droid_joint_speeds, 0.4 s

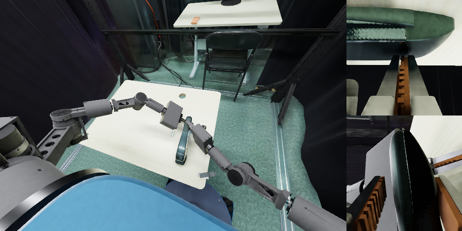R joints -36 95 -54 84 -20 48, 451 151 86, 55 82 -15, -3 -16 -99, 33. L joints 14 47 -70 42 -45 92, 479 171 32, 11 -78 -61, 99 14 0, 0. Base. Head 27 60. Camera 184 27 625, 45 34 -83, 42 -90 -15

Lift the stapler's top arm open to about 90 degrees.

[-0.01, -0.05, -0.02, -0.43, -0.16, 0.19, 0.54, 0.00, 0.00, 0.00, 0.00, 0.00, 0.00, 1.00, 0.000, 0.000, 0.000, 0.00, 0.00]
